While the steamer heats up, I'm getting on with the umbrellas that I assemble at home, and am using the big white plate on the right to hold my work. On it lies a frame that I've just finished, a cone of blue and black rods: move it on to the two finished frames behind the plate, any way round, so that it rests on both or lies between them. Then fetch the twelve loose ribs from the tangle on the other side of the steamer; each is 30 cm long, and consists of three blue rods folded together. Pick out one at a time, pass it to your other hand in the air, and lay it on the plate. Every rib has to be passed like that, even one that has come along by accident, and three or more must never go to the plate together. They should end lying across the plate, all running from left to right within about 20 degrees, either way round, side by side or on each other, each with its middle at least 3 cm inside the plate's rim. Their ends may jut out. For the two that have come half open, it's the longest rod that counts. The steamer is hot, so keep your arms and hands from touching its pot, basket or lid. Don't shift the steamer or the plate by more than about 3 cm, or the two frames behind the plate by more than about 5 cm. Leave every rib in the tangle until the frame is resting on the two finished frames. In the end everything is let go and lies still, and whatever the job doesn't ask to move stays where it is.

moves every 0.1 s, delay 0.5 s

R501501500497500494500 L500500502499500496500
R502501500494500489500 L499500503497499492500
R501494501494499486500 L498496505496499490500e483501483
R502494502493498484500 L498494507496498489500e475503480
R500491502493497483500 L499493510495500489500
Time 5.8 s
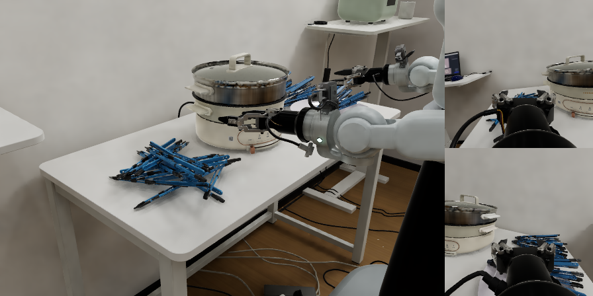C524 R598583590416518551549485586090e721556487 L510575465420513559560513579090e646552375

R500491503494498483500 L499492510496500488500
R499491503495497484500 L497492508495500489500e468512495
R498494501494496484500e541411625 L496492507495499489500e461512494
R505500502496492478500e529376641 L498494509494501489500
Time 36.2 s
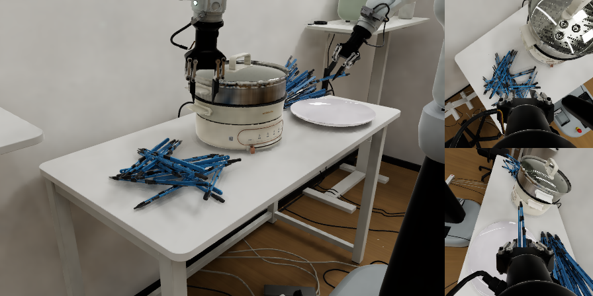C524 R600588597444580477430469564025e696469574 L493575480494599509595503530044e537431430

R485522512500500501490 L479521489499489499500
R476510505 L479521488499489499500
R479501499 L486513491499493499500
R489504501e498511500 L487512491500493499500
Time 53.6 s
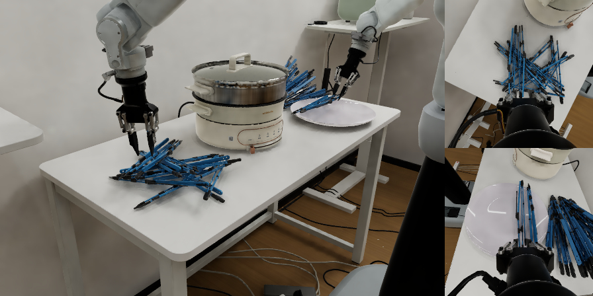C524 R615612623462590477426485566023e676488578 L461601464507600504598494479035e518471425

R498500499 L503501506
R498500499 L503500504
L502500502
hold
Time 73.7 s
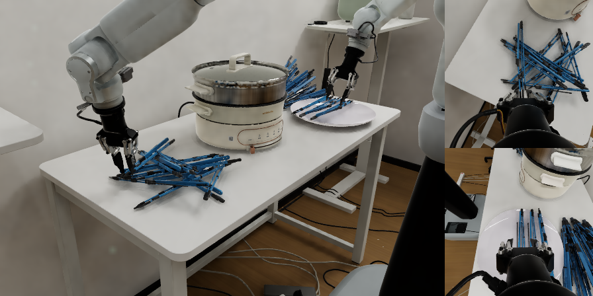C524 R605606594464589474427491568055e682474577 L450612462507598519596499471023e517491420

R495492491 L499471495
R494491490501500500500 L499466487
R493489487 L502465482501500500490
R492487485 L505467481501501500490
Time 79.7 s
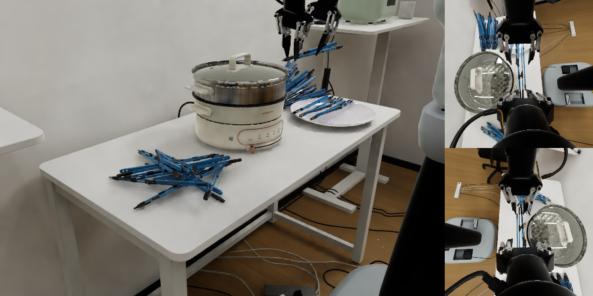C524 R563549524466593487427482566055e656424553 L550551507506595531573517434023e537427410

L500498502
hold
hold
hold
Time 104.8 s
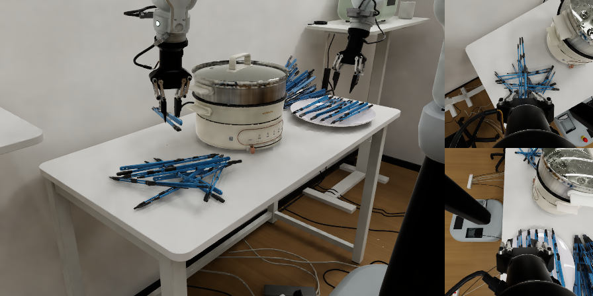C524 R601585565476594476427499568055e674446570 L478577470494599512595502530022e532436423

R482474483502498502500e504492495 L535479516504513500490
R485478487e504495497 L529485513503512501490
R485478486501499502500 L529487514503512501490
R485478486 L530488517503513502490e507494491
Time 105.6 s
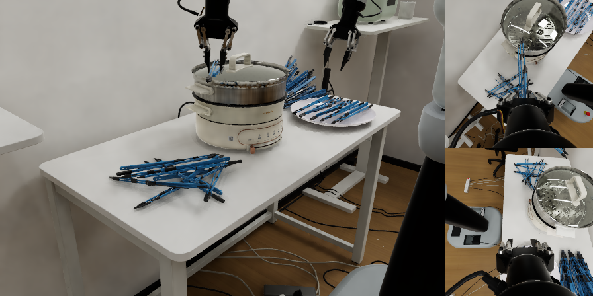C524 R589565552473594480426493567055e677437565 L503554477496598522600506492022e546419407

R486478486502499501500 L529495519502512502490
R486478486502499501500 L530495521502513502490
R486479486502499502500 L530496520502513502490
R486479487502499502500 L530496520502513502490e498501502
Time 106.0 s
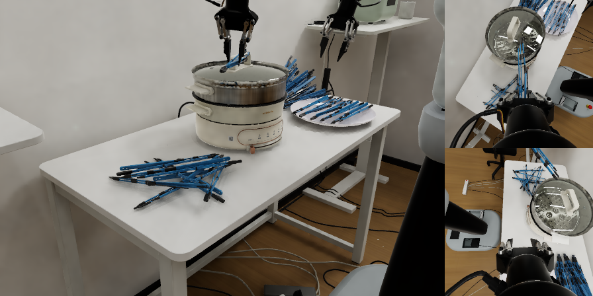C524 R583556546470594482427490567055e677433562 L516550485498597526596509473022e549417406

R486479486 L531497520502513502490e497502502
R485479486502499501500 L530496520503512501490
R485480486503499502500e489481483 L529494519503511501490
R484479486503499502500e489479480 L529491520502511501490
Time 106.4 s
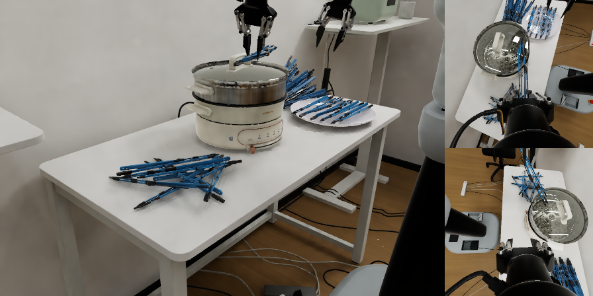C524 R578548541469594484427488567055e676429559 L527548493500596528590512457022e550415408

R487481488503499501500 L527490519501511501490
R491488493 L516494512501507501490
R489493491 L509490509501503501490e500500498
R487496488e483488485 L507486507e502499495
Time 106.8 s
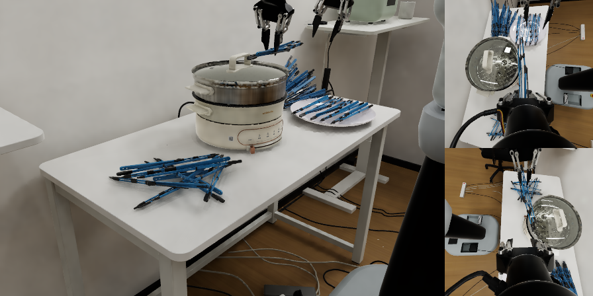C524 R573540535467593485427485567055e674424555 L539546501503595531581516444022e550415410

R487497486e480486482 L507483508
R490498492 L503485507
R491499493 L502488506501501500490
R492498494 L502491505
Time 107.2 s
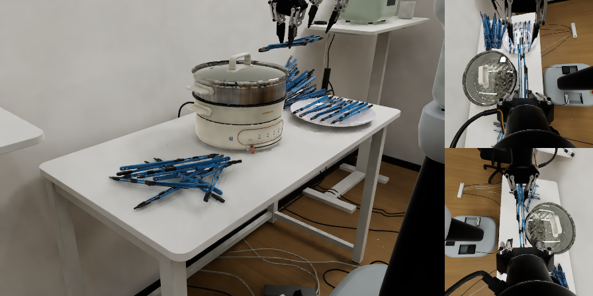C524 R569535531466593487427483567055e670419550 L546543506505595531575517436022e552414413

R493499494e489491487 L502492504
R493498494e489490485 L502493503
R494499496 L502492503
R493499496 L502492504
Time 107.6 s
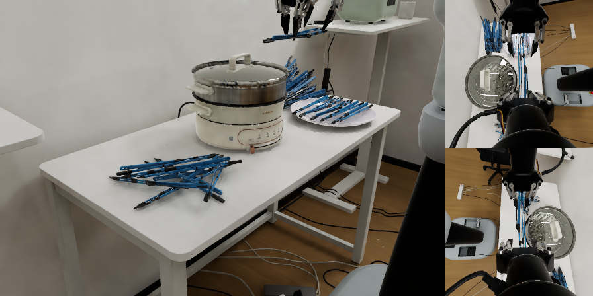C524 R565534527466593487427483566055e665416546 L549538508506595531574517435022e553413412

R495499497 L501495503
R497499499 L500498501
hold
hold
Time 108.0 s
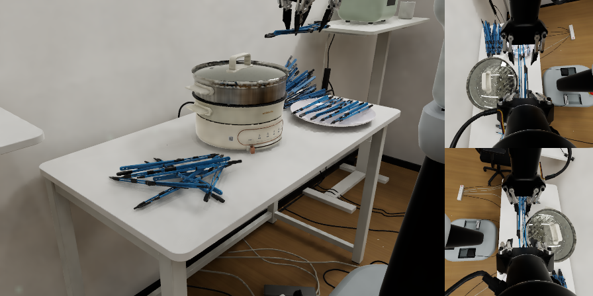C524 R563534524467593487427483566055e662414543 L550535510506595532574517435022e554412412

hold
hold
hold
hold
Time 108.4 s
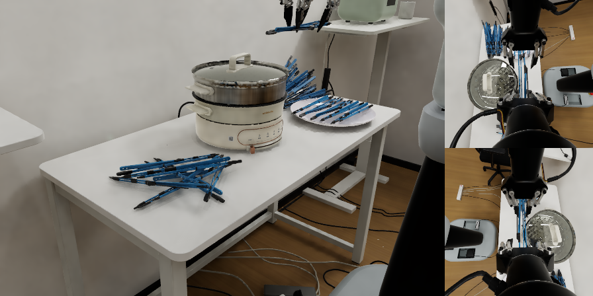C524 R562534524466593487427483566055e661413542 L550534510506595532574517435022e555412412

hold
R500500500500500500460
R500500500500500500460
R500500500500500500460
R500500500500500500473
R500500500500499500475
R500500500500499500475
R500500499500500500475
hold
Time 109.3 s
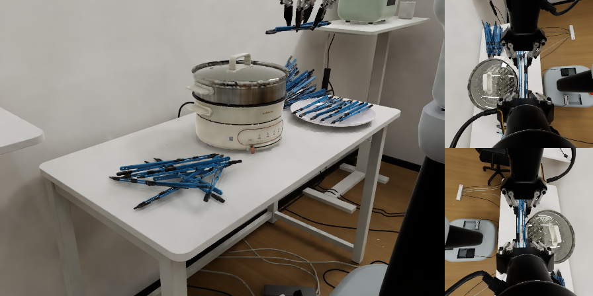C524 R562534524466593487427483566027e661413542 L550534510506595532574518435022e555412412

hold
hold
hold
R500504500 L500504500500501500516
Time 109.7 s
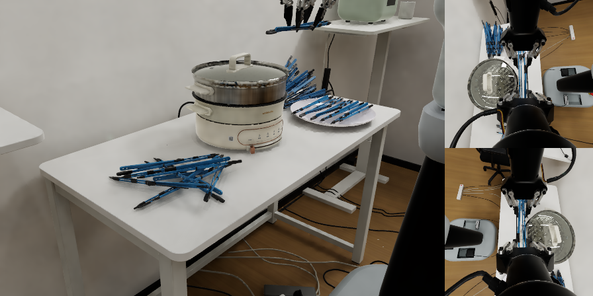C524 R562534524467593487427483566027e661413542 L550534510506595532574518435022e555412412

R500508500 L500508500500501500516
R507518505 L492508490499501500514
R513525512499500499490 L483505480498502500500
R518528517498501498490 L476506479498501500500
R519527519497501498490 L473508482498501500500
R521525520497501498490 L474513486498502500500e483513493
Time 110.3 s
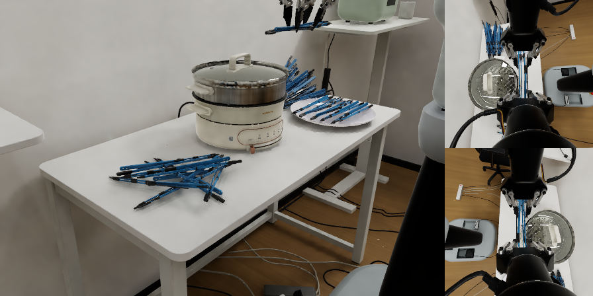C524 R562535524466593487427482566027e660414543 L550535511505595532573518435033e555412411

R523524521498501498490 L473517489498501500500e480515496
R524522521498501498490 L475521491498501499500
R524521521498501498490 L475522493498501499500
R523520522498501498490 L474523493498501500500
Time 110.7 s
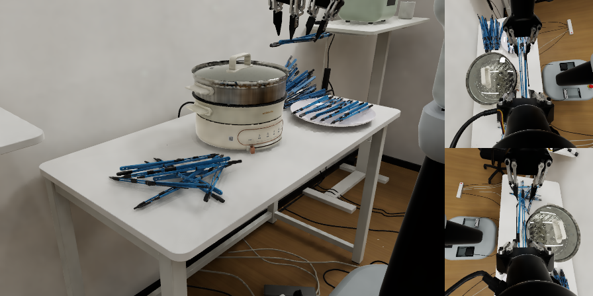C524 R567544529467593486426484565027e661417547 L542538503505596528571516431037e552414410

R523520522497501498490e516517518 L474523493497501500500
R522521524497501498490e517519519 L475523493497502500500
R520521524497502499490 L474523493498502500500e482518507
R520521524498502499490 L475524492497502500500e483519507
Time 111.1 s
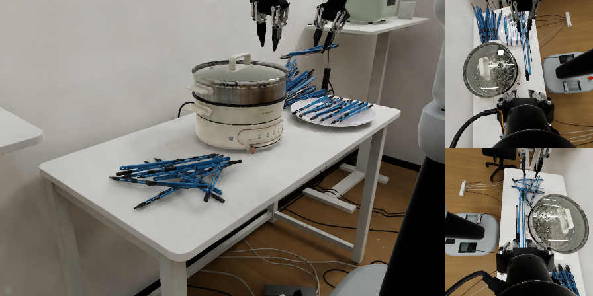C524 R575553537469594484426487566027e664422552 L532546499505597524568515429037e547418411

R520521525498502498490 L475524493497501499500
R520522525498501498490 L474523493498501500500
R519522526498501498490 L473523492498501500500
R520522526498502498490e510519514 L474524492497502500500
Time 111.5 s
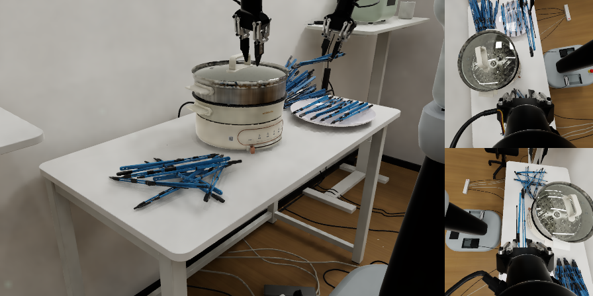C524 R583559544471594481425490566027e668427557 L523553497504598521566513426037e542422414

R519522527498502498490e510520514 L473524492497502500500
R517523526497501499490 L474524493497502501500
R517523527498501498490 L474524493496502501500
R517523528498502498490 L475524493496502501500e487523509
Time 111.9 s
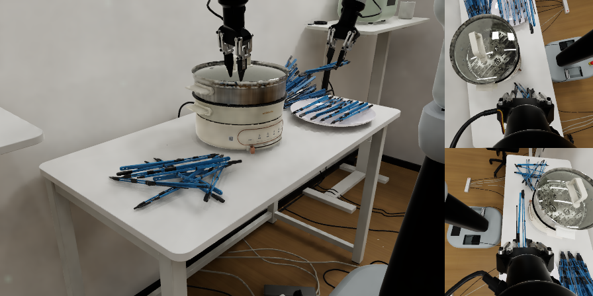C524 R590568554473594479425494566027e671433562 L512563494505598517564510423037e536430419

R516523528498501498490 L474524493497502501500e487524507
R516524529498501498490 L476523494498502500500
R515523529498501498490 L473524491497502500500
R513523530498501497490 L473524490497502500500
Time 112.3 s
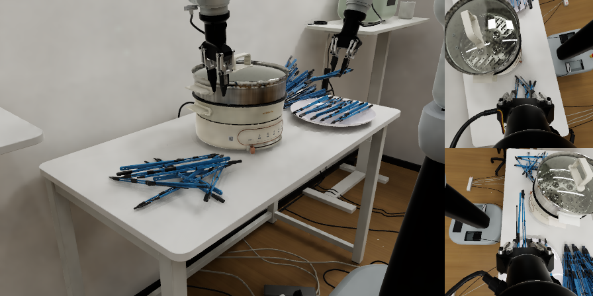C524 R597576564475594476425497567027e673439566 L502572491504599512561507421037e531437423

R511523531499501497490e497525511 L474524492497502501500
R508523532499501498490e496527510 L474524493496502501500
R506522531498501499490 L475524493496503501500
R507522532498501498490 L473524493497503501500e492530508
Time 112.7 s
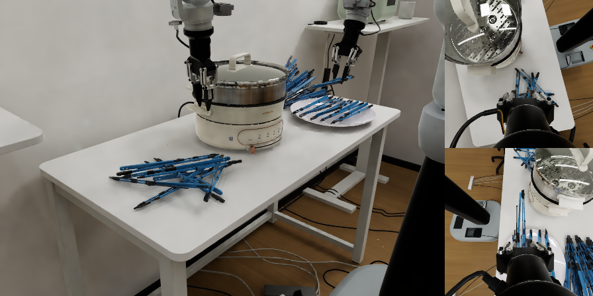C524 R601584574477593473425500567027e671446570 L492581488504600508558504419037e527445428

R505522531 L474523492497502501500e492531507
R505523531499501498490 L475523494497502501500
R506523527 L475522492497502501500
R505517518 L484515497
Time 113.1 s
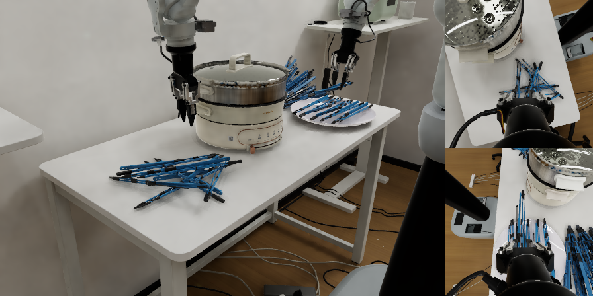C524 R604592586479593471426504567027e668455573 L482590485503600504555501417037e524455432

R506516511500500498490 L486513497498501500500
R506515510 L487512497
R507516510e500519503 L488513497499502500500
R507513508e503516502 L490511498
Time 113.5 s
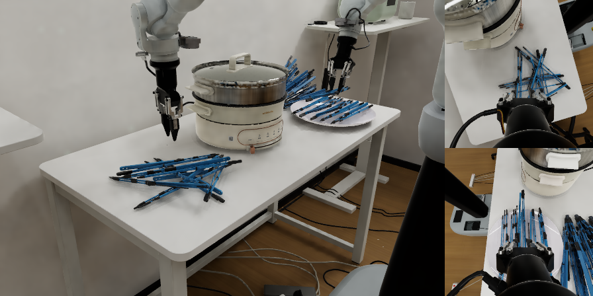C524 R605599596480593469426506567027e664464575 L473598482502600500553499415037e522465435

R506511506 L492509499499501501500
R506509506 L494507499
R505508505 L495506499499501500500
R504507505 L495506499
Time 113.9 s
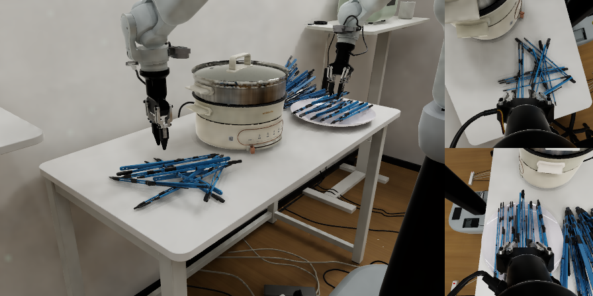C524 R607606601482593469426508567027e661471576 L467604480502600497551497414037e521473438

R504507504 L495506500499501500500
R503506504 L496506500
R502504503 L499504500
R501502502 L501502500
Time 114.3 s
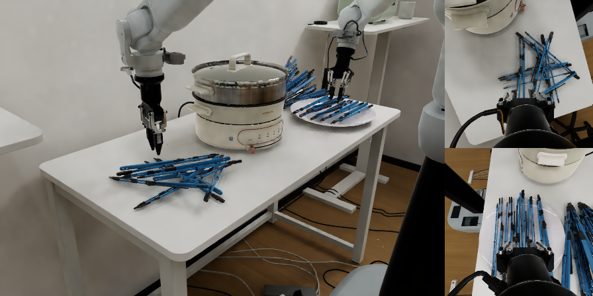C524 R609609603482593469426508567027e661475577 L464606480501600496551496414037e521478439

L501501501
L501501501
L502501501
L502501501
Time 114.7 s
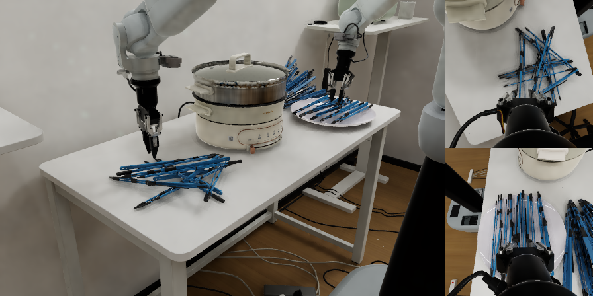C524 R609612605482593469427508567027e661477577 L462608479500600495550496413037e521481440

hold
hold
hold
hold
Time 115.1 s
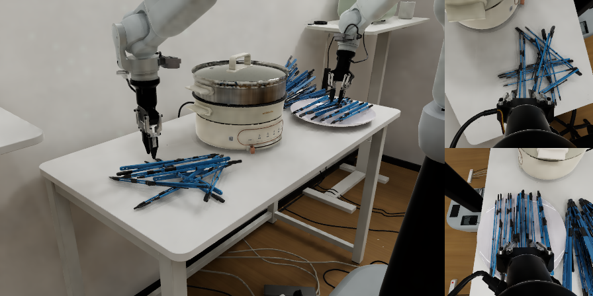C524 R610612605482593469427508567027e660478577 L461608479500600495550496413037e521482440

R500494499499500500519 L500508499
R499489499499500500519 L500514499
R497487500500500501516 L500517498
R499490500500501500506 L499513499
R501493500 L498510499
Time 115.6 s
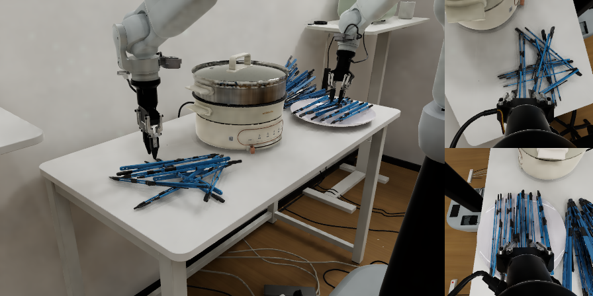C524 R610612605482593469427508567027e661477577 L462608479501600495550496413037e521482440

R501494499 L499508500501501500500
R500494499 L499508500
R501494500 L499507499
R501494500 L499507499
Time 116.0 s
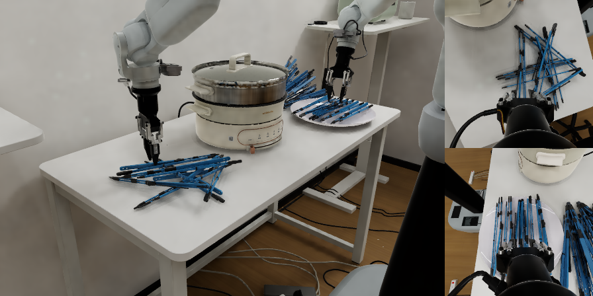C524 R608608604482593468426508567044e661476577 L462613479501600495550495413037e521486441

R502496500 L499506500
R502498500 L499503500
R502500500
R503501500
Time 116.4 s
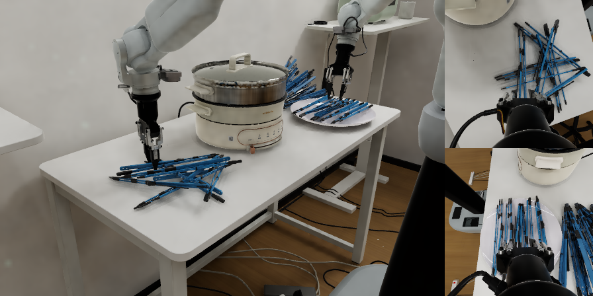C524 R608605604482593468427508567044e662473577 L462617479501600496549496413037e522489441

R503501500
R502500500
hold
hold
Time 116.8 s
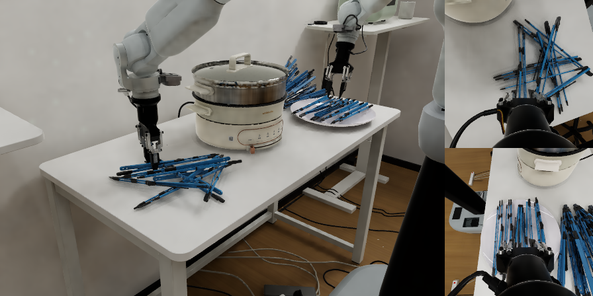C524 R608604604481593468427508568044e662473577 L462618478501600496549496413037e522491442

hold
hold
R500500500500500500508 L500500500501500500462
R500500500500500500508 L500500500501500500462
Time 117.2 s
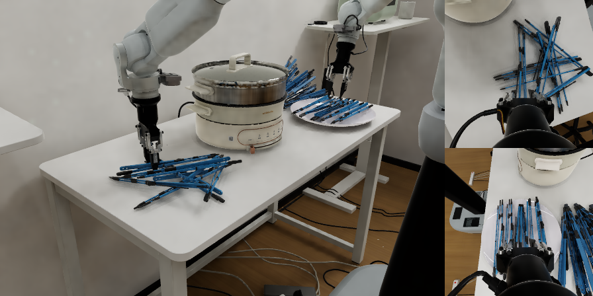C524 R608604604482593468427509568044e662473577 L462618479501600496549496413037e522491442

R500500500500500500506 L500500498500499500473
L499500497500499500477
L499500497500500500477
L499500498500500500477
L498500497
R494490489501499501500 L500482497
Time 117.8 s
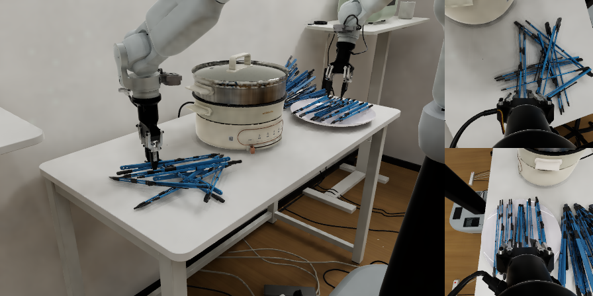C524 R608604604482593468427509568051e662472577 L462618479501600497549497413023e522491442

R488479479501499503500 L502464497
R480467468500499505500 L514451500
R479463465500500505500 L528451499
R478461462500499505500 L543457498e503440474
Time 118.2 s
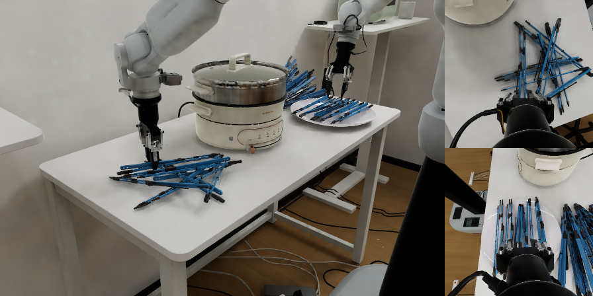C524 R608604604482593468427509568052e663472577 L462618479501600497549497413023e522489441

R478460463501499505500e528476494 L548461498e505447471
R478460463501499506500e529481494 L554464503501499499490
R474459461500500507500 L553464506502498499490
R476461462500499506500 L553465507503498499490
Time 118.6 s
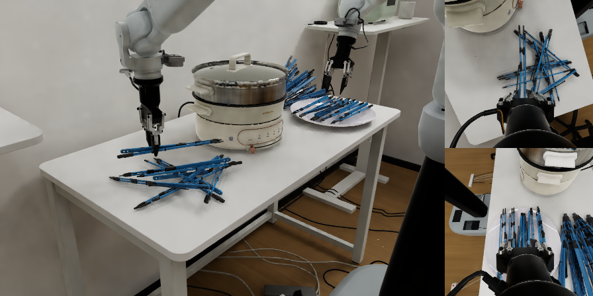C524 R604596595479593469426505567052e667464575 L465604479500600497549497413023e521475437

R476460461501499506500 L552466508503497500490
R477460462501499506500 L553466511503497500490
R477460461500499506500e518491494 L552467513503497500490e512475478
R477461462501499505500e516494495 L550467515504495501490e510480477
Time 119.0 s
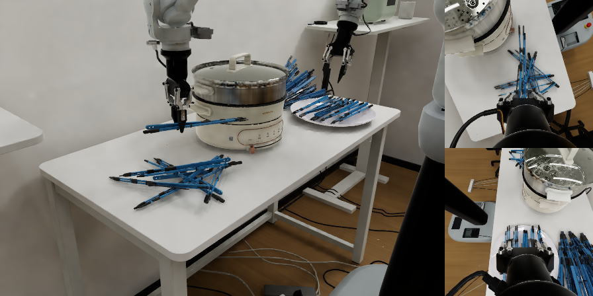C524 R595580579473592471426500567052e677453572 L485587479500600497551498414023e524452427

R476460461500499506500 L551467518505495501490
R476460461500499506500 L550467520505495501490
R478461463501499505500 L549468522505494501490
R478462461501498505500 L547468524506493502490
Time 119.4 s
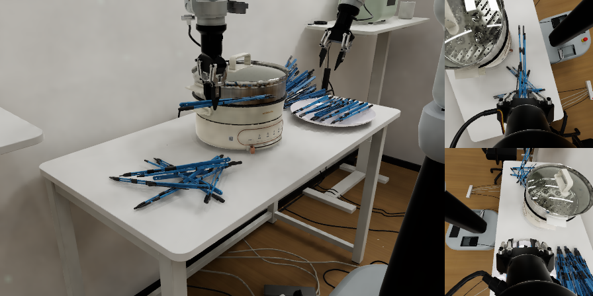C524 R587566564467590471426494567052e683446569 L505574483499600501556501417023e530438420

R477461461501498505500e501493496 L546468526507492502490
R478463461502498505500e498494497 L545466526506493502490
R476463460501498506500 L543465526505494502490e524475509
R480477467501499503500 L529471520503498502490e527473513
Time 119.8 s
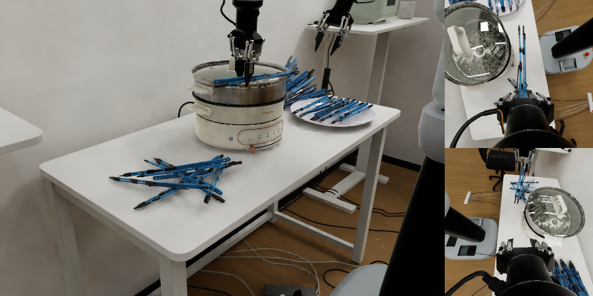C524 R579551549461588472427489567052e686443567 L524561491497600508564508424023e535431413

R484490478 L513479510
R489498484 L506485506
R491499487 L505488506e523482510
R492499489 L504490505e527479513
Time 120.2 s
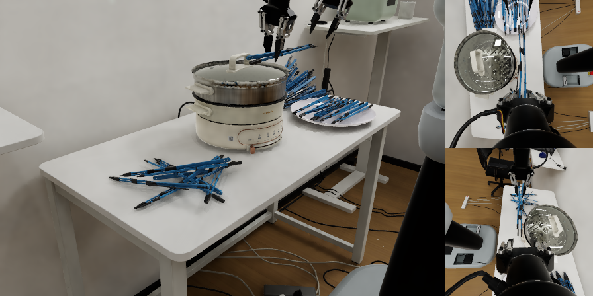C524 R571537534456585472427484566052e685440566 L541547502494598517574516434023e540425412

R493499491e489488493 L501492503499499502490
R494499493500499501500e490487492 L501494503
R495499495 L502495503e521487509
R495499495 L503494503e524485510
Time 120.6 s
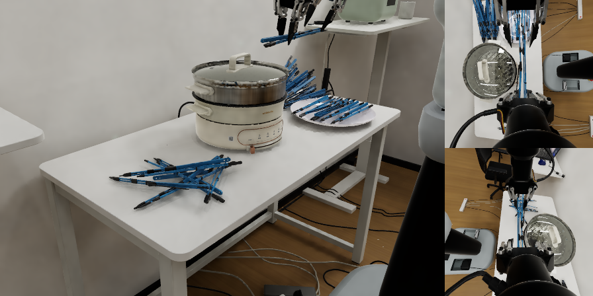C524 R566534528455585473427483566052e681436564 L546540505494598518573517434023e547418414

R495499493 L500493502
R496500495 L500496501
R498500498e495494496
Re497495496
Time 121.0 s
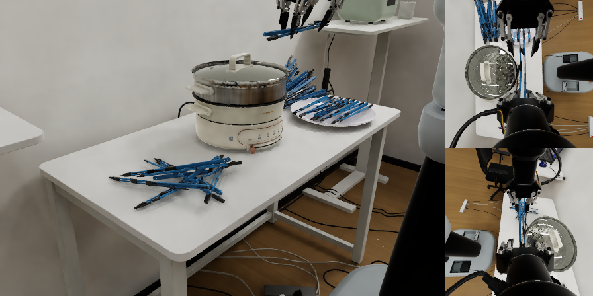C524 R563534525455585473427482566052e677434563 L547537507493598518574517435023e554413417

hold
hold
hold
hold
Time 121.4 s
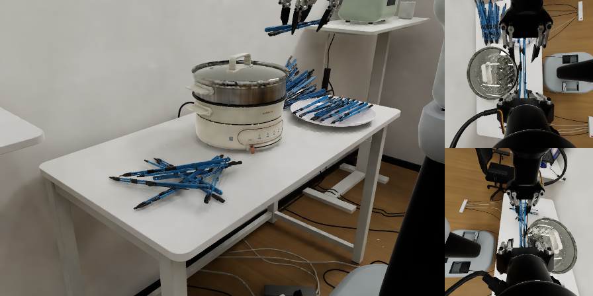C524 R562534523455585472427482565052e675433562 L547535507492598517574518435023e558410419

hold
hold
R499500500500500500460
R500500500500500500460
